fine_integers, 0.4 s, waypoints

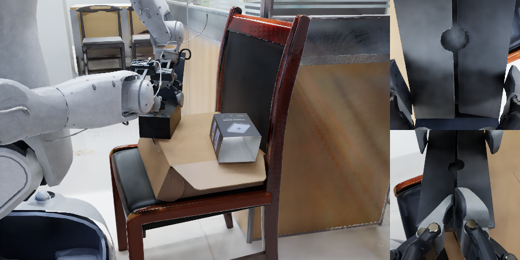R 315 293 192, 19 89 -41, 98 -21 0, 0. L 338 392 157, -8 -40 -91, -98 20 0, 107. Camera 369 -723 532, 6 92 -38, 100 -7 -1
31471,29271,19246,-16958,-13695,-10986,0,33800,39199,15707,17670,-21634,3759,10664

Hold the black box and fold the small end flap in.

30693,25853,21858,-16945,-13599,-11094,1500,33749,39163,15724,17709,-21626,3838,11856
